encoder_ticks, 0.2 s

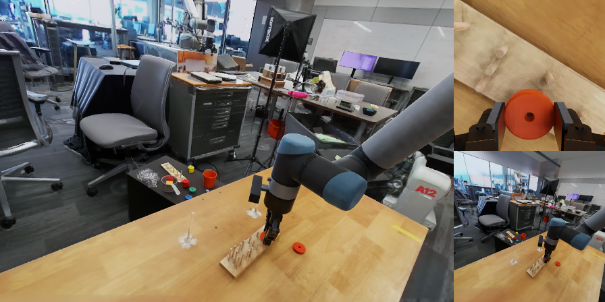R joints -181 -48 113 -155 -90 -41, 549 128 47, 0 0 -100, 64 -76 0, 34. Camera 306 557 524, 66 -60 -45, -61 -78 15
-8,1504,3337,280,1027,1583,34

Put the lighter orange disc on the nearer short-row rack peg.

-9,1510,3337,273,1027,1583,25
